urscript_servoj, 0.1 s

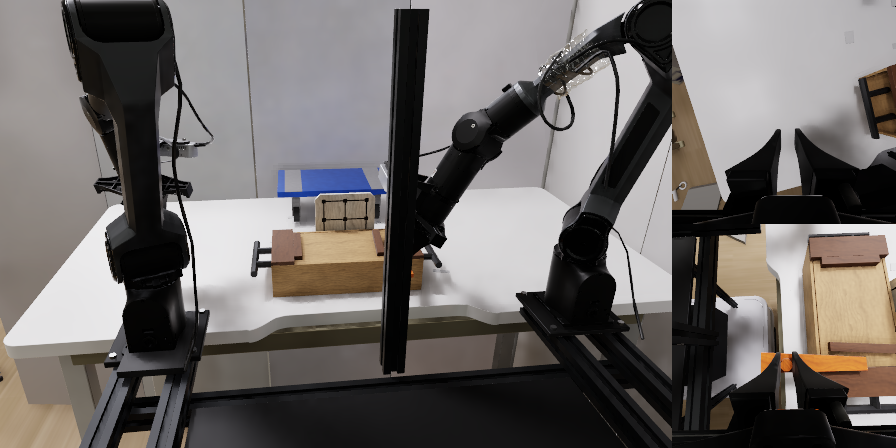R joints 57 77 -27 35 23 -62, 95 -59 102, 1 50 -87, 100 -2 0, 14. L joints 23 70 -33 -19 43 51, 227 351 130, 33 -9 -94, -26 -97 0, 17. Camera -617 126 475, 91 -10 -40, -11 -99 0
servoj([0.9918, 1.3415, -0.4694, 0.6145, 0.4020, -1.0894]) # right
rq_move(220) # right
servoj([0.4082, 1.2229, -0.5761, -0.3367, 0.7461, 0.8816]) # left
rq_move(212) # left

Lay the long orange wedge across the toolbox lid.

servoj([0.9984, 1.3693, -0.4624, 0.6674, 0.3731, -1.1435]) # right
rq_move(255) # right
rq_move(211) # left
